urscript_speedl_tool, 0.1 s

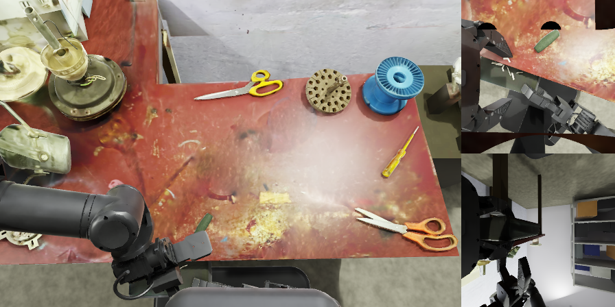R -92 916 -44, -97 0 24, 0 -100 1, 56. L -133 849 -21, 4 99 -10, 34 -11 -94, 103. Camera 844, 0 94 33, 100 0 0

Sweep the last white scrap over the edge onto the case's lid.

speedl(in_tool([0.000, 0.000, 0.000, 0.00, 0.00, 0.00]), a=5) # right
rq_move(160) # right
speedl(in_tool([-0.003, 0.066, 0.002, 0.00, 0.00, 0.00]), a=5) # left
rq_move(15) # left
